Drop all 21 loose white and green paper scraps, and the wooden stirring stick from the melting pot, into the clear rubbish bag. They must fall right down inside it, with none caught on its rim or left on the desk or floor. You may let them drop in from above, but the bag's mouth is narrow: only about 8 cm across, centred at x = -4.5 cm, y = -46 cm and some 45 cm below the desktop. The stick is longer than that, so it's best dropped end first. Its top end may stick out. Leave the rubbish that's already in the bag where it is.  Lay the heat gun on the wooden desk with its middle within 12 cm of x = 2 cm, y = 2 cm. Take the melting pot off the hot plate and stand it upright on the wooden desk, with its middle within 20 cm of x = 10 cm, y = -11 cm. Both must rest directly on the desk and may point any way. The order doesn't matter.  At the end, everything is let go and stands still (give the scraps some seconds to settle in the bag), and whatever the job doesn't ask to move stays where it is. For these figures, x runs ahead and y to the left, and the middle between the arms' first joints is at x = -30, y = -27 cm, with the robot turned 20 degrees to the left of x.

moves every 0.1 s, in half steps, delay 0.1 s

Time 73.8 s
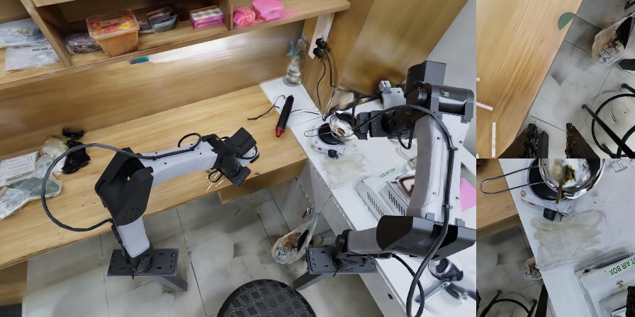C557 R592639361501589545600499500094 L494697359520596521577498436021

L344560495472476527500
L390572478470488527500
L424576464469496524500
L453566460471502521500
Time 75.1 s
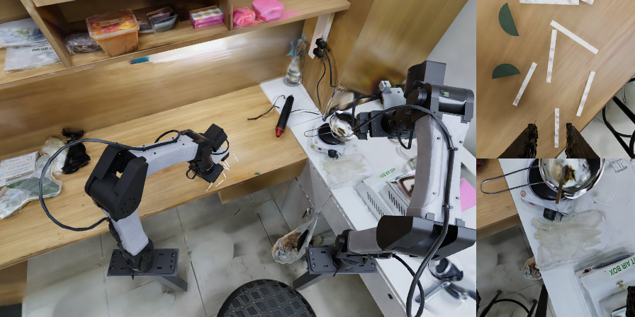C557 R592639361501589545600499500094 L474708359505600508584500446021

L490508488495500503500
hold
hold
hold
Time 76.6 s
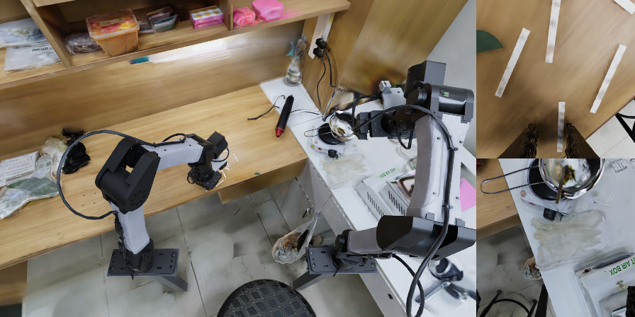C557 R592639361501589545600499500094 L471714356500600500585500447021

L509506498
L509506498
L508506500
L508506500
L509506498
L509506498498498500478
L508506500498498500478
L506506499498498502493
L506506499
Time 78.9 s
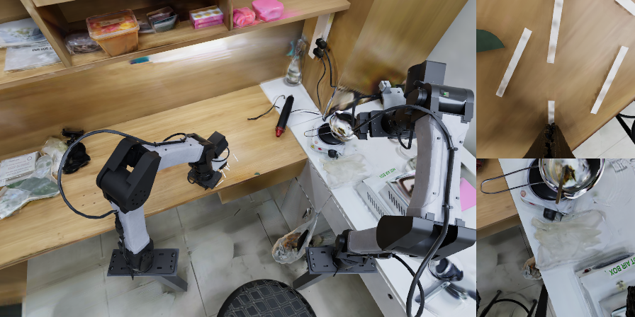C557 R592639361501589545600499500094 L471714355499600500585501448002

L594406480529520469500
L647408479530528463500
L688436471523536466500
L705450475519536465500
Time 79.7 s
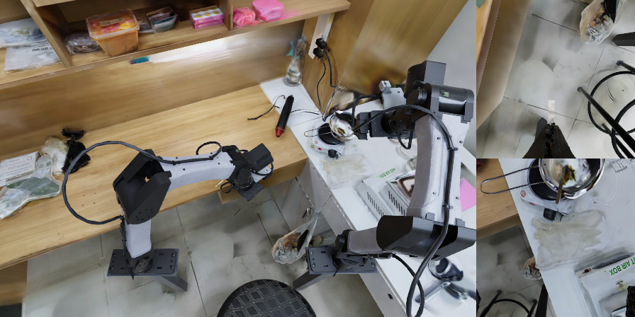C557 R592639361501589545600499500094 L517703343521597512560497420002

L712510472518536463500
L712520472520538463500
L701518476522536464500
L692510478522536464500
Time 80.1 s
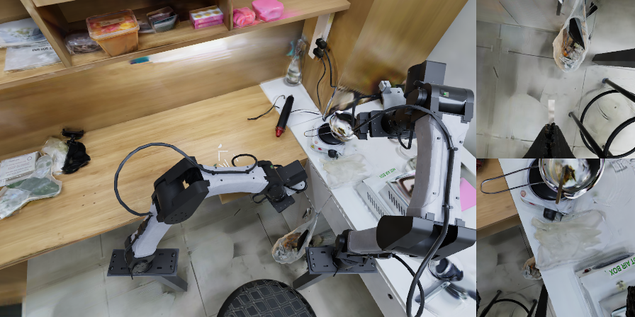C557 R592639361501589545600499500094 L545712337532594513545497411002

L658496485521530468500
L635484491519524469500
L594474499515516475500
L569468502513512478500
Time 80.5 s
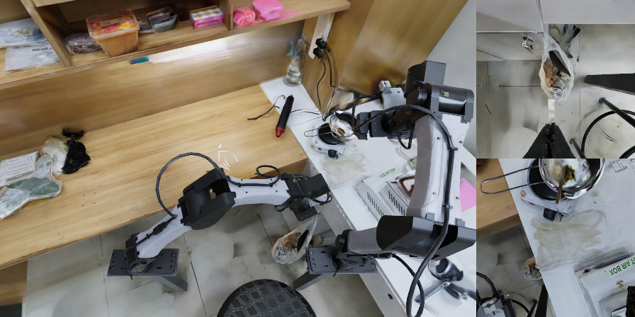C557 R592639361501589545600499500094 L562717334541590513533499406002

L550468504510508482500
L544468505508506481500
L542468505508504481500
L540470502508504483500
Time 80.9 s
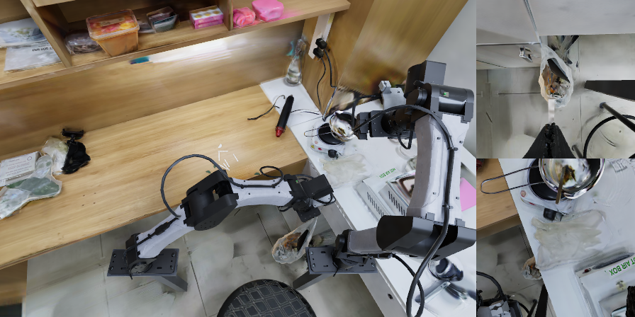C557 R592639361501589545600499500094 L564717334542590513532499405002

L540470502508504483500
L538470502508504483500
L536472503507504485500
L526480503506504489500
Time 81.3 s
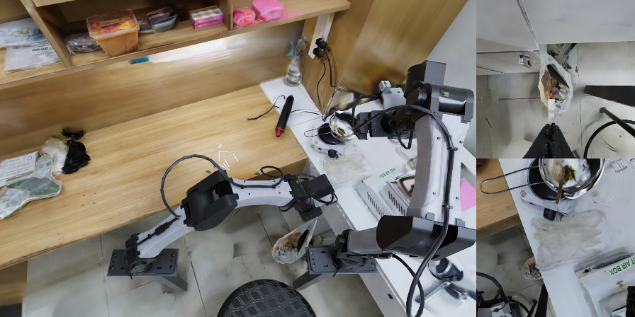C557 R592639361501589545600499500094 L566715334546588514531499405002

L516486503504502493500
L505496503
hold
hold
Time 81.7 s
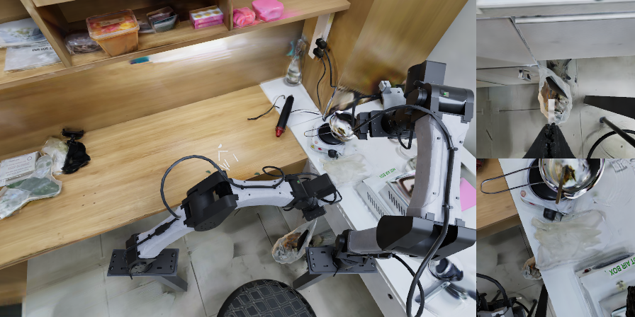C557 R592639361501589545600499500094 L569713334549586515530500404002

hold
L496502501
L498502502
hold
hold
hold
L498502502
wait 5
L491498504500500502514
L483496511501500504513
L452482533500504510508
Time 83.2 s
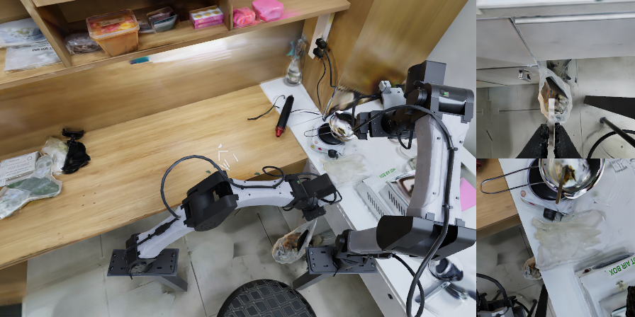C557 R592639361501589545600499500094 L569713334549586515529500404015

L422468553501506515500
L378446587502508521500
L347418610501510525500
L336396615501516523500
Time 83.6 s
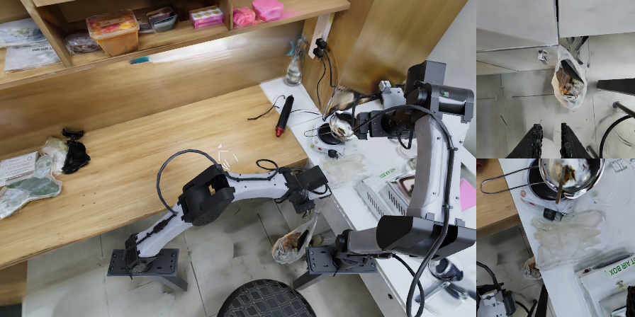C557 R592639361501589545600499500094 L558714344540590516528505404015

L336398605500520522500
L328430591494526527500
L324462580492528531500
L324478580489528533500
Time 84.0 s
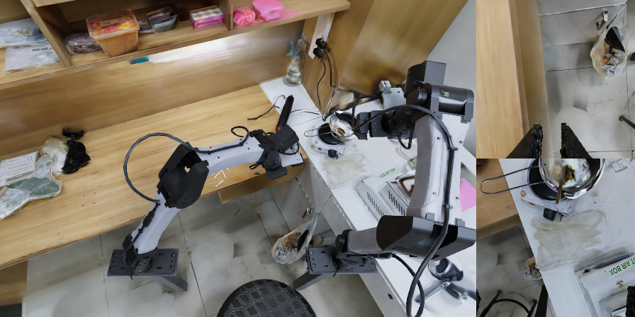C557 R592639361501589545600499500094 L533703368529594519525511404015

L329474586490528529500
L339472588491528525500
L342484586491528525500
L354514566484528527500
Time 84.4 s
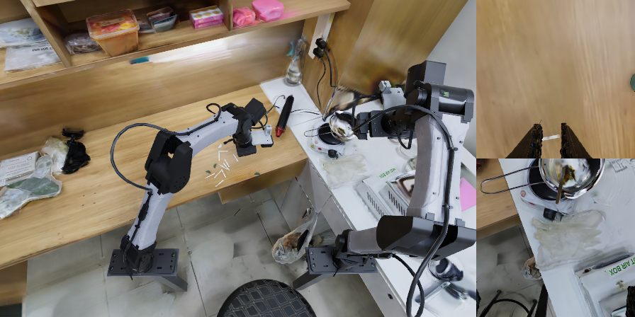C557 R592639361501589545600499500094 L504698391517597518515516402015

L366540548479526531500
L403556515476522528500
L437558489475518523500
L464540474478512516500
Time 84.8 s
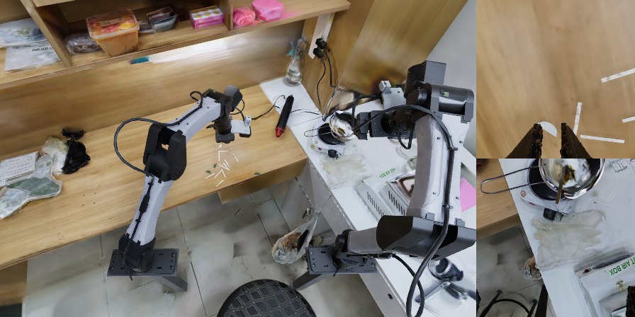C557 R592639361501589545600499500094 L487706401506599512506511401015

L479522471483508511500
L485506472487504505500
L488498477489502504500
L488498477489502504500
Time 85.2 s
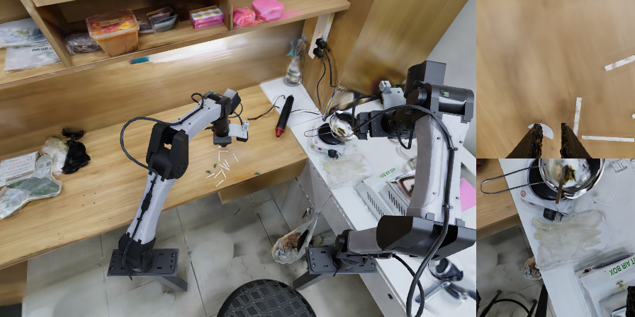C557 R592639361501589545600499500094 L486709400503600508503508400015

L490498478489502504500
L489502475489500504500
L490502478491500504500
L493502484493500503500
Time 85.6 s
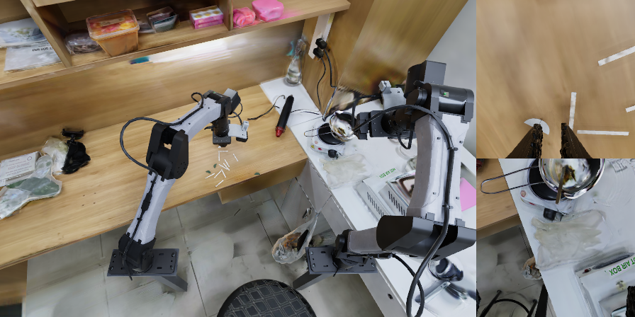C557 R592639361501589545600499500094 L485708399502600507502506400015

L496502489
L497502493
L499502496
hold
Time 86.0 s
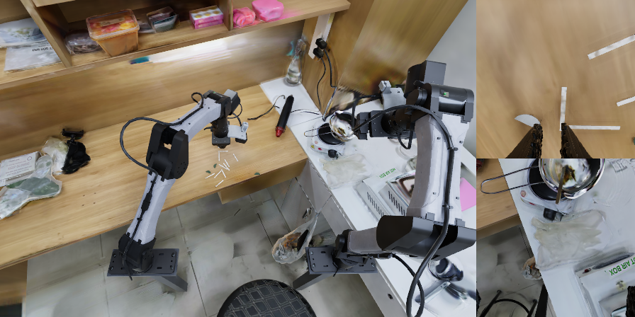C557 R592639361501589545600499500094 L484709398501600504502504400015

hold
L504512493498500502500
L506524489494502501500
L504532489493500503500
L502540488491500504500
L502540488491500504500
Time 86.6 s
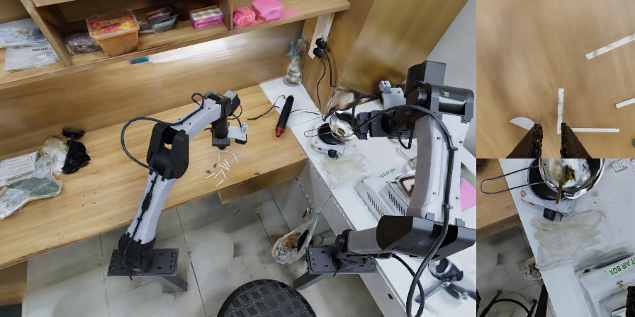C557 R592639361501589545600499500094 L484711397500600502502502400015

L504534489493500503500
L506520491
L506510493
L507510495
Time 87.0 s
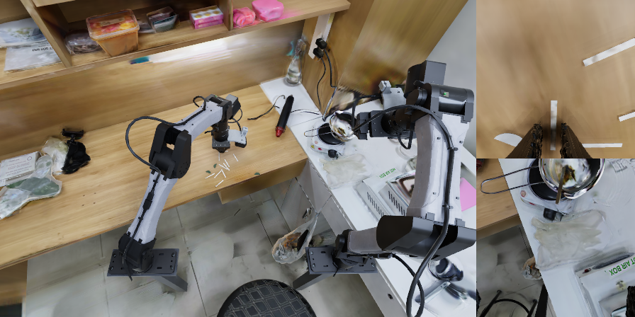C557 R592639361501589545600499500094 L484714396499600500502500400015

L507510495
L507510495
L507510495
L507510495
L507510495
L507510495498500500484
L505510495498500500484
L506510493
L506508493
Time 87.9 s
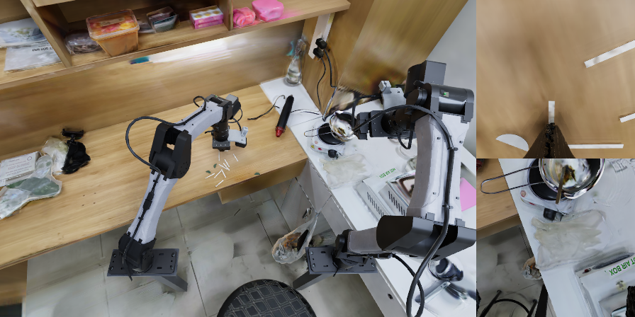C557 R592639361501589545600499500094 L484714396499600500502500400002

L506508493
L504510493
L506508493
L506508493
L504510493
L503508495
L506508493
L506510493
L506508493
L504508493
L503500495498500500508
L506492493500500498500
L520458482506500493500
L537422469513498486500
L587414434515492477500
L635408417519486467500
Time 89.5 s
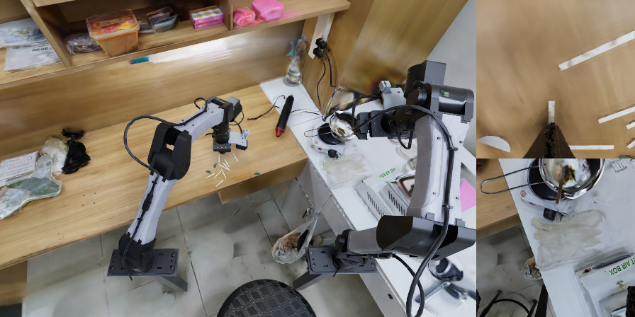C557 R592639361501589545600499500094 L486713389498600499501499400002

L671410413521482457500
L687418412520476451500
L683432413516472450500
L678438416512470449500
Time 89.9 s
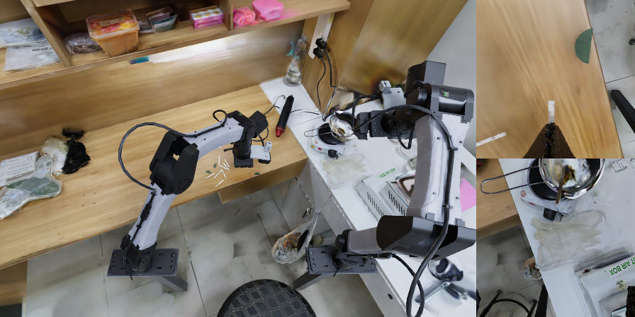C557 R592639361501589545600499500094 L512708369510599504504503400002

L680448418511468447500
L682458417511468447500
L684472417509470445500
L686486420507470444500
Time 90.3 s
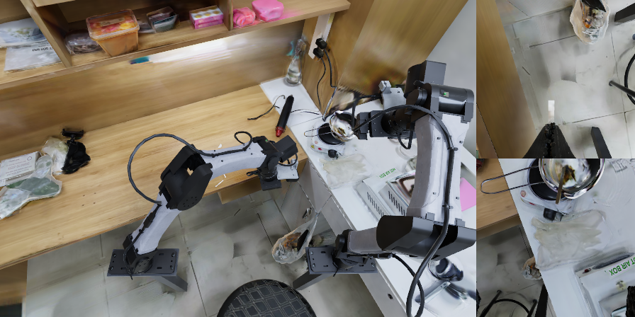C557 R592639361501589545600499500094 L537709350524597508514505401002

L674504429504472450500
L661522439503472456500
L634514464504474462500
L621486486508476461500
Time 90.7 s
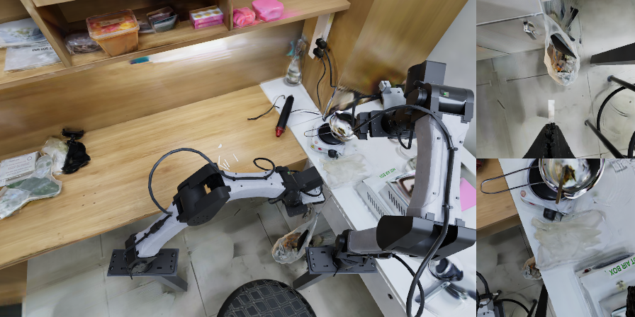C557 R592639361501589545600499500094 L556720332535593507521500402002

L598454512510480463500
L580442527511482467500
L561444533510486471500
L548452532509490477500
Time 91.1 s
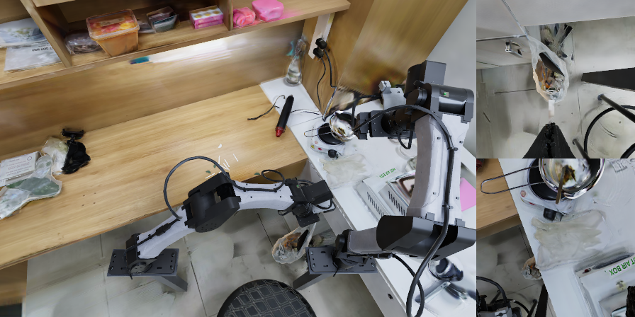C557 R592639361501589545600499500094 L563720330541591510526499403002

L541458529510492480500
L539458526510494482500
L539458526510494482500
L539458526510494482500
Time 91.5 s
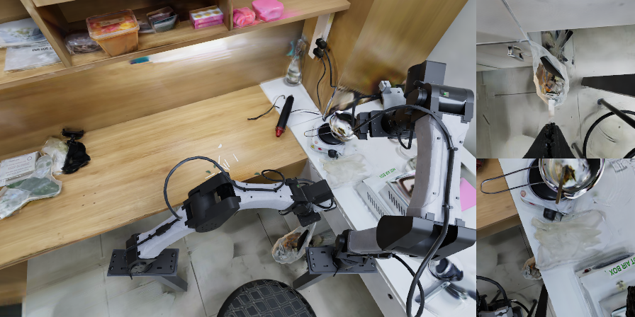C557 R592639361501589545600499500094 L565719330542590511527499404002

L534462523508494483500
L525474517505496487500
L512486511504498493500
L505492507
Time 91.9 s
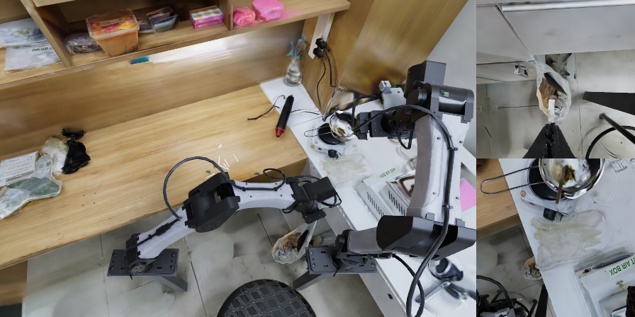C557 R592639361501589545600499500094 L569715333548586515529500404002

L501494504
L500496502
hold
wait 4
L493494505498498502526
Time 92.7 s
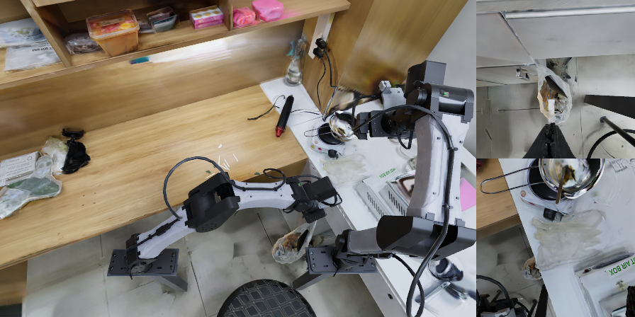C557 R592639361501589545600499500094 L569715333549586515529500404002

L485492511498498502526
L454478535493490505514
L420464561488482510500
L372444596483472515500
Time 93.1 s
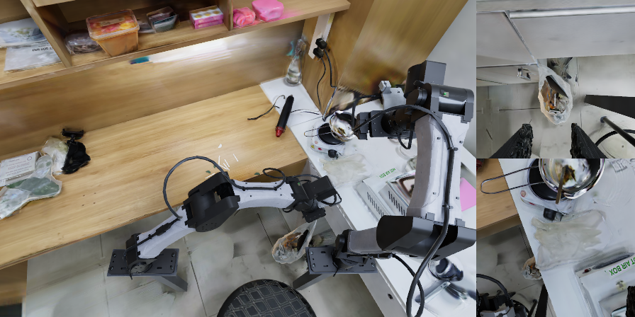C557 R592639361501589545600499500094 L568715335548587516531500405027

L344420615478466518500
L329414618476462518500
L323424607474462519500
L316460593470464525500
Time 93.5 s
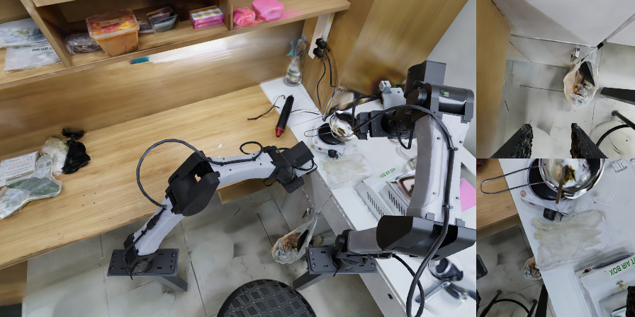C557 R592639361501589545600499500094 L544703362538590522553498415027

L311486584468464526500
L313500584468464526500
L320496590471464523500
L330492592476466520500
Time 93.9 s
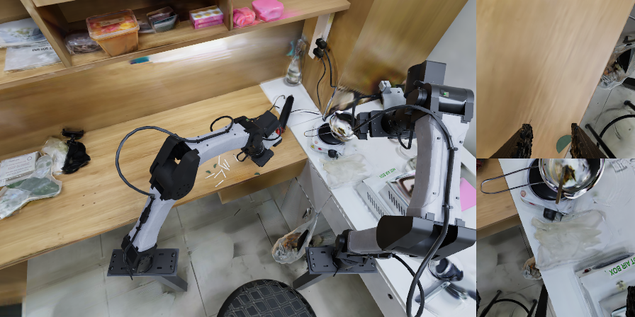C557 R592639361501589545600499500094 L515701383522596520573498432027

L337504589476466520500
L350538565470472525500
L362562547468476528500
L400576508466486526500
